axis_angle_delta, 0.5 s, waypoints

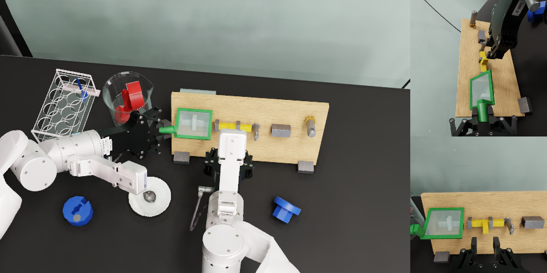R 601 -22 124, 91 4 -42, 4 -100 0, 25. L 620 106 136, 53 -74 -40, -63 -3 -77, 16. Camera 192 -28 1007, 44 6 -90, 13 -99 0

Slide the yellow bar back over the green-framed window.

right position: 0.0 -0.1 0.0; rotation: 0.24 -0.54 -0.81 0.1; gripper: 2.6
left position: 1.2 0.1 -5.4; rotation: 0.23 0.73 -0.64 0.7; gripper: 1.3
